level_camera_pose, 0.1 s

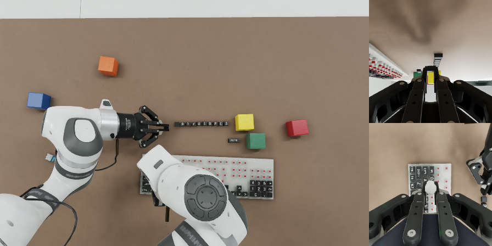R -88 720 -71, -35 94 -1, 5 3 100, 15. L -68 818 75, 82 57 1, -2 0 100, 13. Camera 867, 0 99 11, 100 0 0
R478680232465594499505503600015 L483705269582557501498500600013

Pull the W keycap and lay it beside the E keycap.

R476685232466594502504500600000 L486711272582558500499501600000
